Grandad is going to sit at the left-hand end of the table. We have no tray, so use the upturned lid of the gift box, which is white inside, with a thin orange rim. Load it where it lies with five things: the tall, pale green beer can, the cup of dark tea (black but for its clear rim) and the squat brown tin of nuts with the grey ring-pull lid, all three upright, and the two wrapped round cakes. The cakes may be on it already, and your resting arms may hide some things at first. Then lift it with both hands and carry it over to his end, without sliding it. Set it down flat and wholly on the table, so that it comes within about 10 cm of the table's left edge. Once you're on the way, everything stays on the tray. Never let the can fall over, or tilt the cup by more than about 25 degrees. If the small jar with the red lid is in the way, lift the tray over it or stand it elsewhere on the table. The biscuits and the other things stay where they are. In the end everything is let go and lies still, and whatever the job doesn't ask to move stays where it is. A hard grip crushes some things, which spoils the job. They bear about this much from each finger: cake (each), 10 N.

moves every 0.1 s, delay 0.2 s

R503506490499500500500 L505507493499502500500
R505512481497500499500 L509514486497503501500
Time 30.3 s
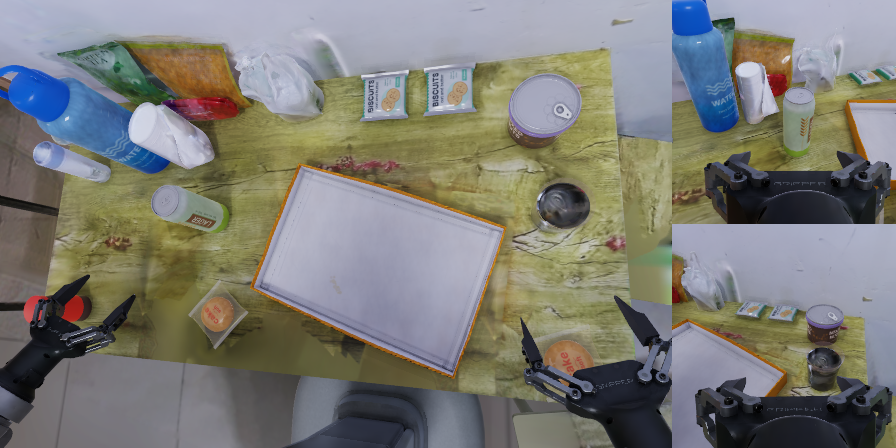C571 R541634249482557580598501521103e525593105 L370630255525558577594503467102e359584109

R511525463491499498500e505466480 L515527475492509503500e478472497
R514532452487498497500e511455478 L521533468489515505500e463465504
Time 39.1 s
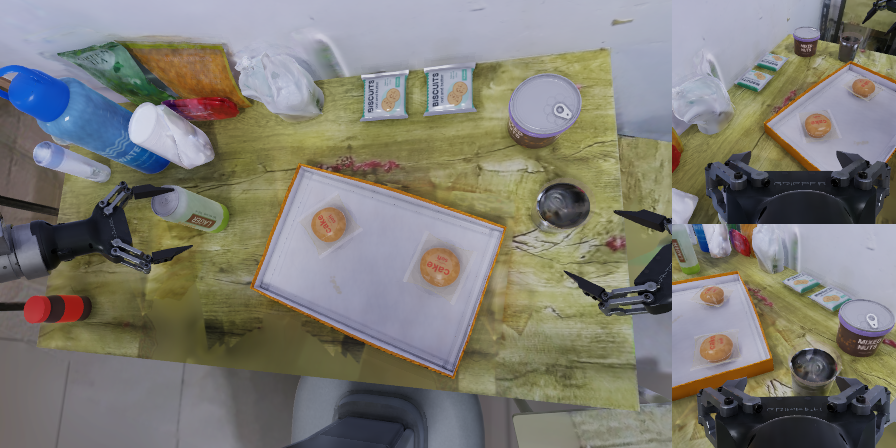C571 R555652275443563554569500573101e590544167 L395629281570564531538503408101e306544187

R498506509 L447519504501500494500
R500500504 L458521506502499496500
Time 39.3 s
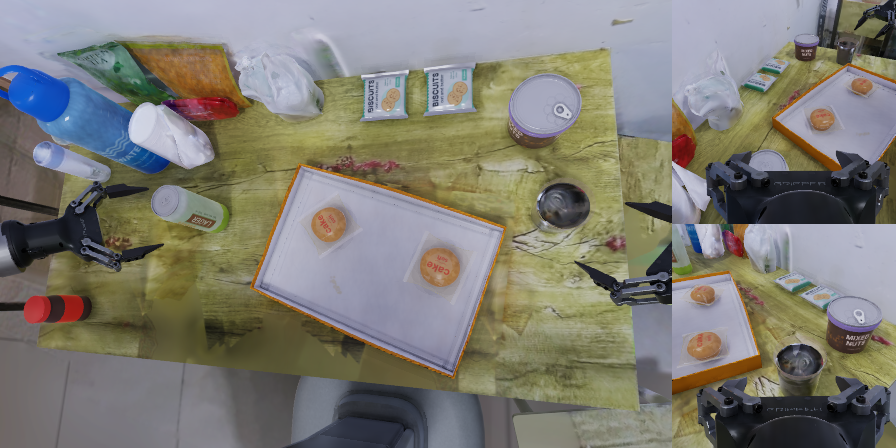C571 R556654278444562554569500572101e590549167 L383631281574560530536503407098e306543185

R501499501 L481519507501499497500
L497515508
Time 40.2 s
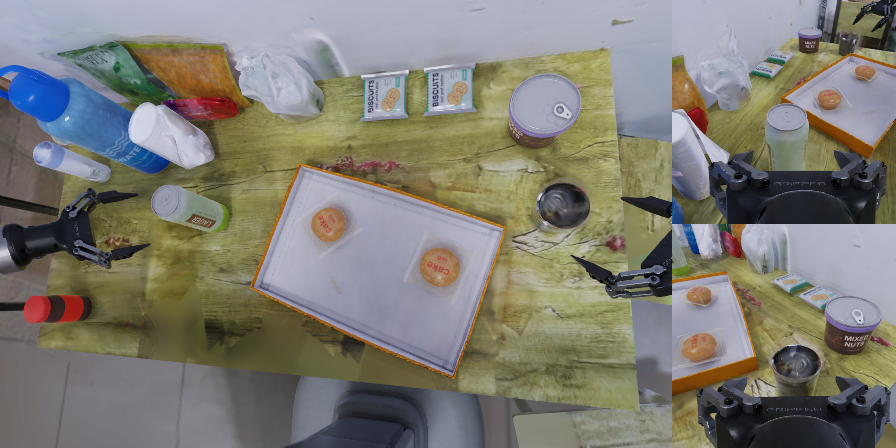C571 R556655279443562555569500572101e590552166 L373640283576558531536502407097e307545189

L500498502
hold
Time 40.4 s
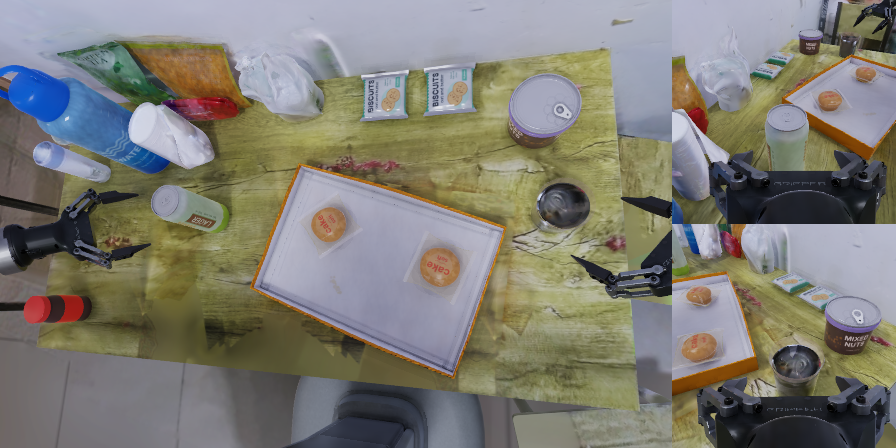C571 R556655279443562555569500572101e590552166 L373639283576557531537503407097e307544189

hold
hold
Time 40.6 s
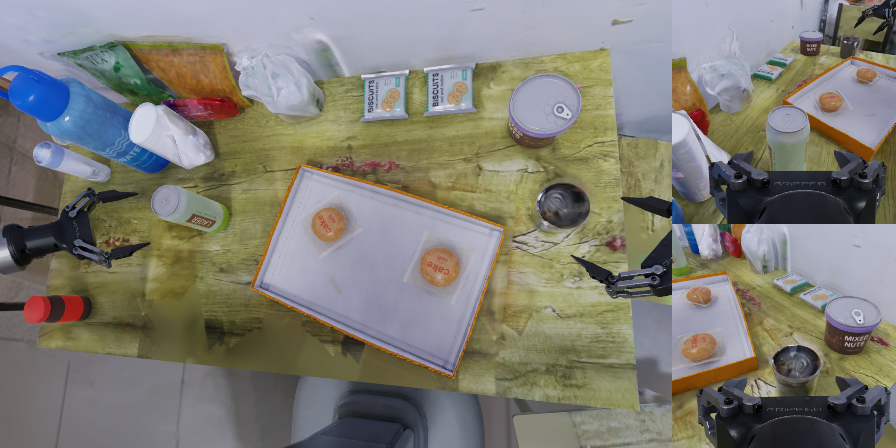C571 R556655279443562555569500572101e590552166 L373639283576557532537503407097e307544189

hold
R497505505500501500500 L504505505
R494511510 L508510509
R488517516 L519516511
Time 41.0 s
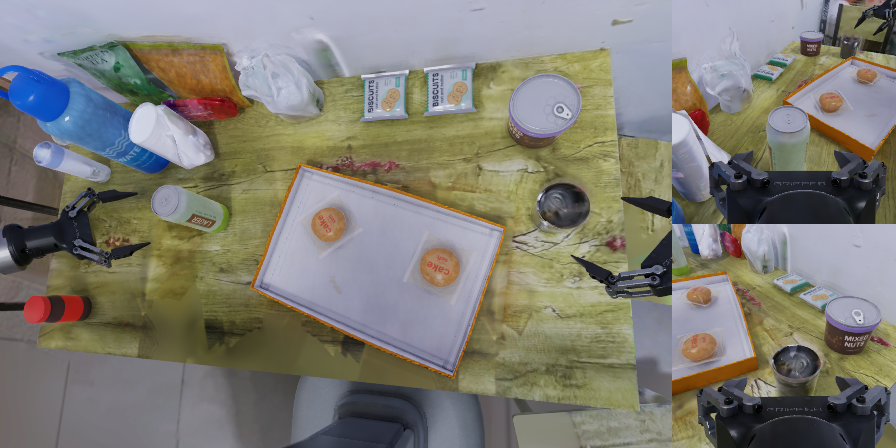C571 R556655280444562555569499572101e590554166 L373639285576557532537503407097e307545190

R484520520501501501500 L524521511500499500500
R483516518 L523519508
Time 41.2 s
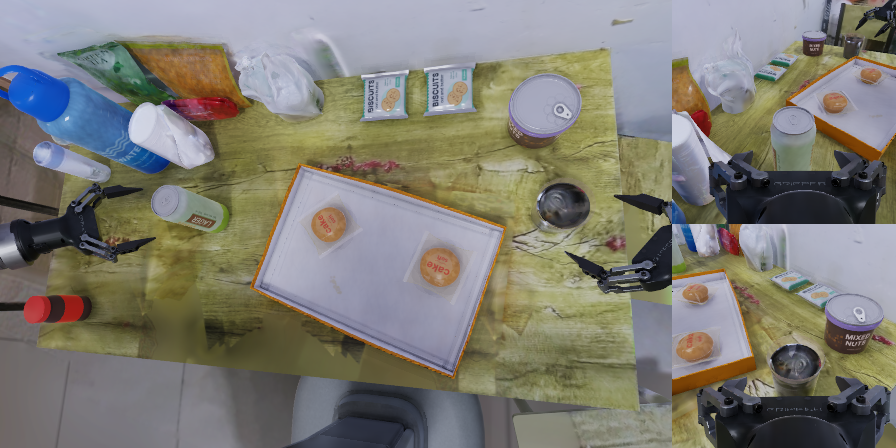C571 R554659282444562555570499572101e589560167 L376642287576557533537503407097e307546194

R487513513 L518515503
R492509510 L513510503
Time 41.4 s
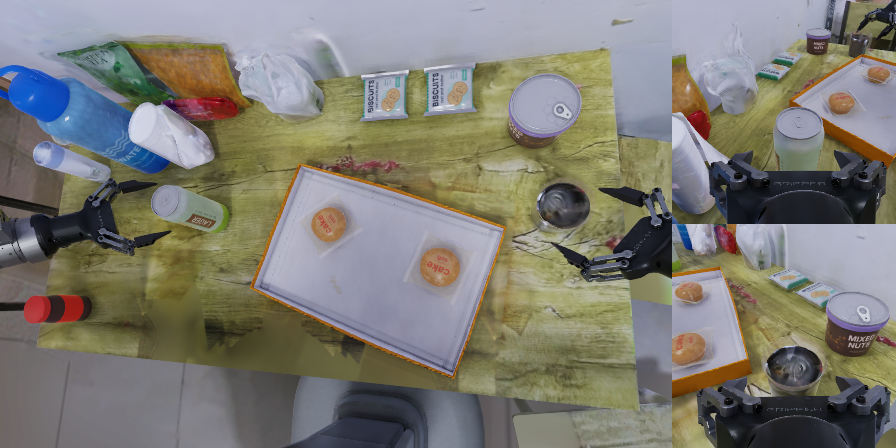C571 R550663286444561556570499572101e587566168 L381646290575557533538504408097e308548197

R493508508 L511508502
R496505504500501500460 L506505501499501500460
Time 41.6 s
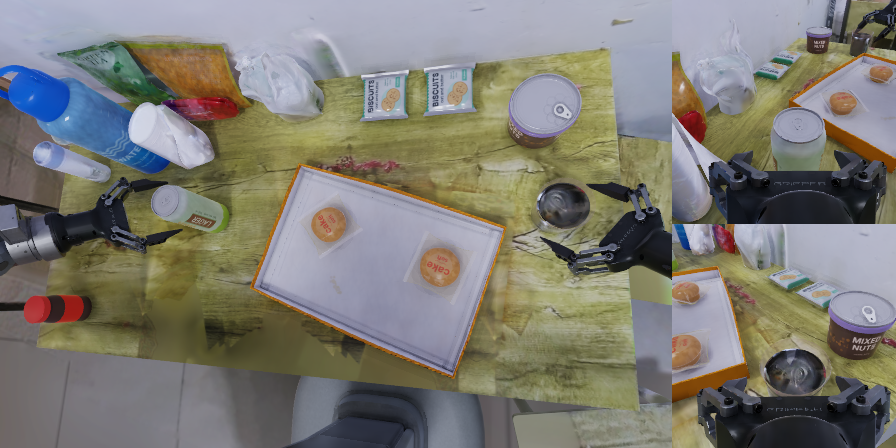C571 R548664288444561556570499571101e586570169 L384648291575556533538504408097e309549199

R499502501500501500460 L503504499499501500460
R500501499500500500460 L501502499499500500460
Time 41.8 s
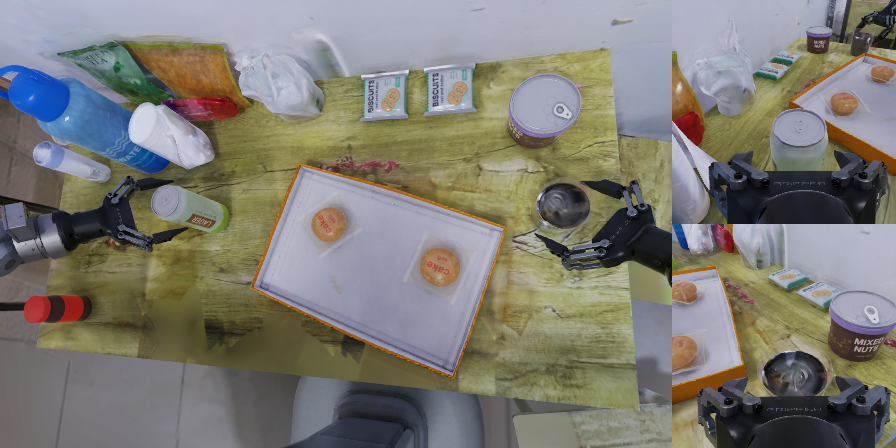C571 R547665289444561556570499571092e586572169 L385649291576556533538503407087e309550201

R500501499499500500460 L501502499500500500460
R500501499499500500460 L501501499500500500460
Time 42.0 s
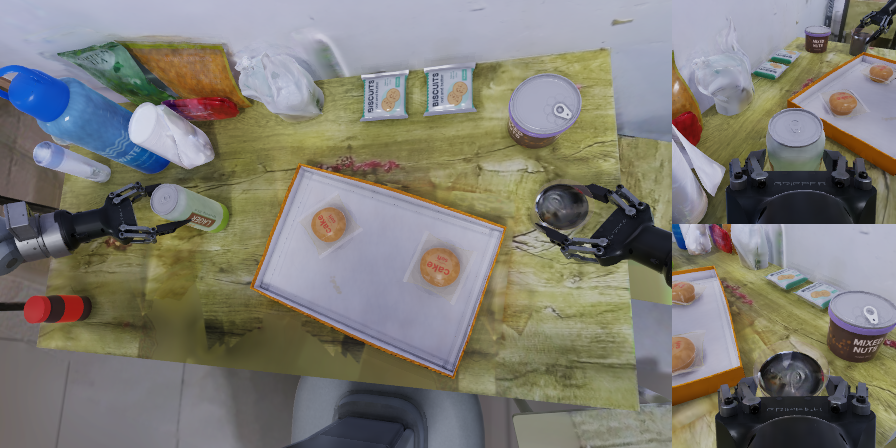C571 R547665289444561556570499571074e585572169 L385649291576557533538503407064e309550201

R500501499500500500460 L501501499500500500460
L501501499500500500460
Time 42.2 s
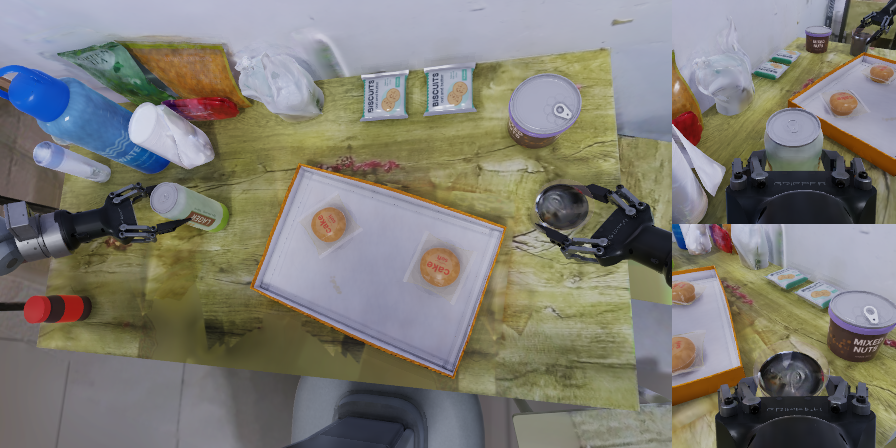C571 R547665289444561556570499571074e585572169 L385649291576556533538503407064e309550201

hold
hold
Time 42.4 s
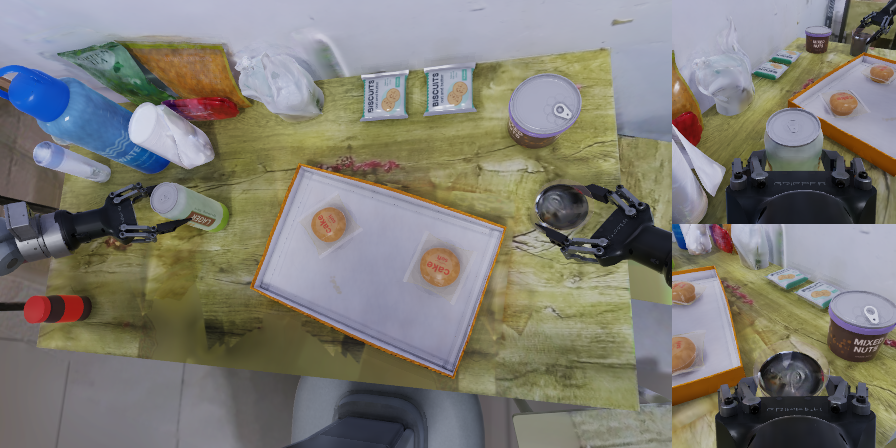C571 R547665289444561556570499571074e585572169 L385649291576556533538503407064e309550201

hold
R499492499 L502494498
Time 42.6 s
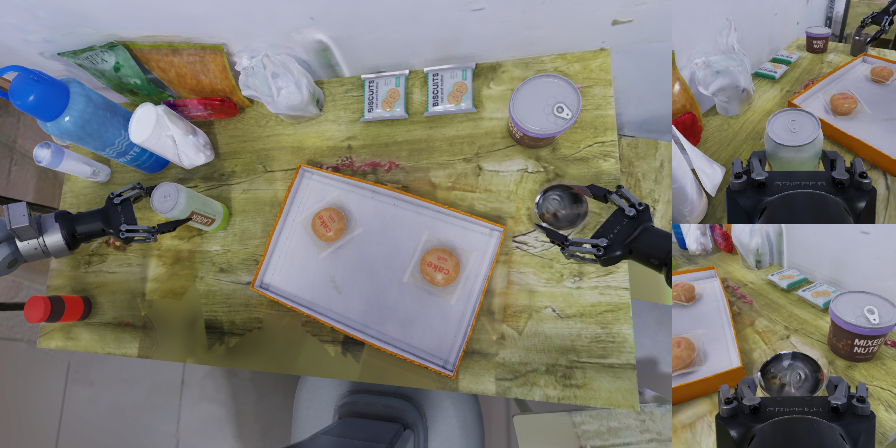C571 R547665289444561556570499571074e586572169 L385649291576556533538503407064e309550201

R497484500 L504487496
R487468503501501500490 L515478490
R478456505 L527469487501502499490
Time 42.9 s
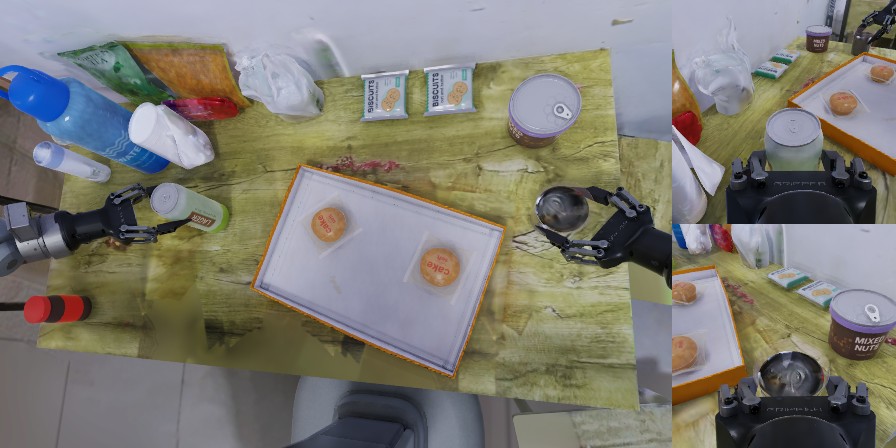C571 R547664288444562555571500571074e586569168 L385649289575558532538502408064e309549199

R463455502501501500490 L541467481502503498490
R455458501501502500490 L546470476502503498490
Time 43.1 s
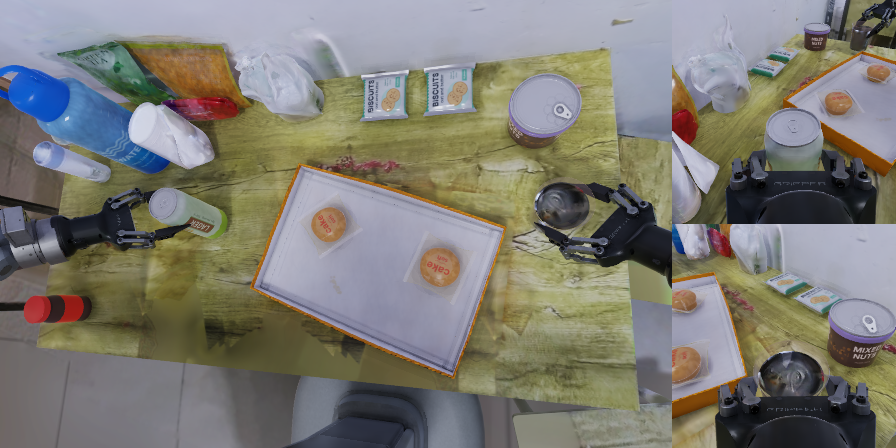C571 R544656289446562557572500569074e588564168 L389645286574559532538502407064e308548196

R444467497501501501490 L549475471501503498490
R441474495501501501490 L550476472502504498490
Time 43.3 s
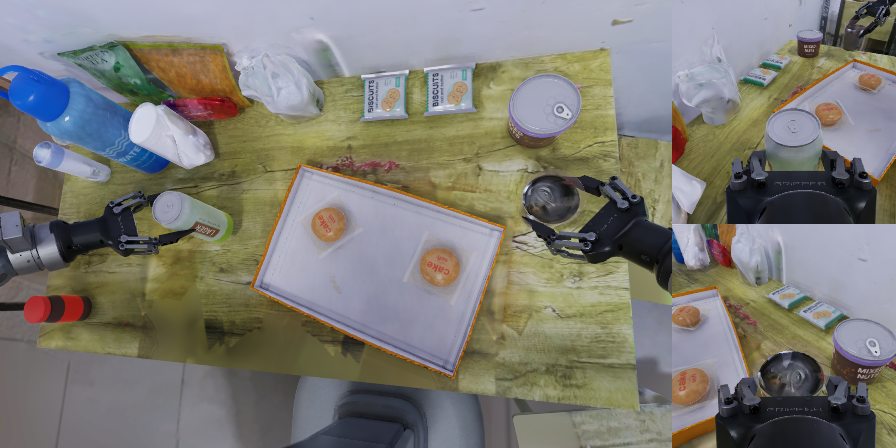C571 R536649289448562558574500567074e589559167 L397641282575559531537502407064e308546194

R437482493501502501490 L551480471502504498490
R436486493502502501490e493532496 L550484471502503498490
